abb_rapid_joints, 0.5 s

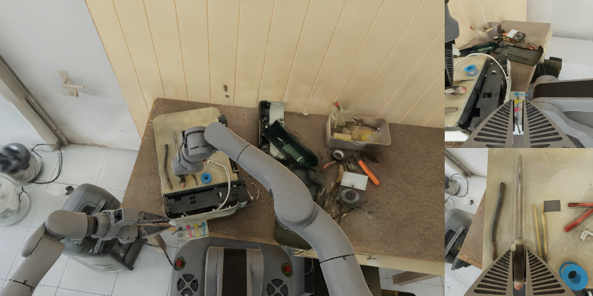R joints 21 13 -101 -38 164 -48 -55, 541 219 195, 15 25 -96, 26 -94 -21, 20. L joints 141 69 -59 -119 -42 8 -62, 337 243 229, 25 -74 -62, -96 -28 -4, 14. Camera 40 49 1277, 50 2 -87, 6 -100 1
T_ROB_R: MoveAbsJ [21.2,13.4,-100.9,-37.6,164.3,-48.1,-54.8], vmax, fine, tool0;
T_ROB_R: g_MoveTo 19.5;
T_ROB_L: MoveAbsJ [140.9,69.1,-58.9,-119.1,-42.5,8.3,-62.2], vmax, fine, tool0;
T_ROB_L: g_MoveTo 13.8;

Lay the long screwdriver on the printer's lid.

T_ROB_R: MoveAbsJ [21.7,9.4,-98.3,-44.5,164.7,-45.8,-58.0], vmax, fine, tool0;
T_ROB_R: g_MoveTo 28.2;
T_ROB_L: g_MoveTo 14.3;
